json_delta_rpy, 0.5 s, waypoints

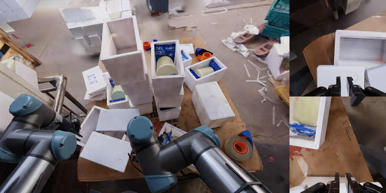R 306 149 255, -2 14 -99, -99 11 4, 15. L 288 465 287, -4 -6 -100, 100 -7 -4, 15. Camera 203 22 919, 50 23 -84, 23 -96 -12

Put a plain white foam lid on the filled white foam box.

{"right": {"position": {"x": -37.1, "y": 49.5, "z": 2.8}, "rotation": {"roll": -6.9, "pitch": 1.5, "yaw": 2.7}}, "left": {"position": {"x": 0.8, "y": 16.8, "z": -23.9}, "rotation": {"roll": 4.5, "pitch": 0.1, "yaw": 0.1}}}
